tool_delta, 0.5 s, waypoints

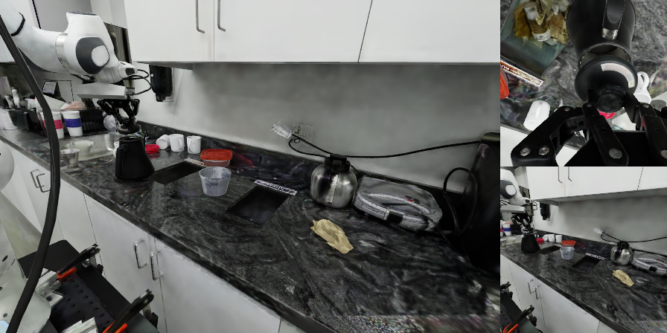R -471 153 803, -2 91 42, -99 3 -12, 39. Camera 384, 2 36 93, 100 -6 0

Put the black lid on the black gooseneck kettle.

R492501502501500501461
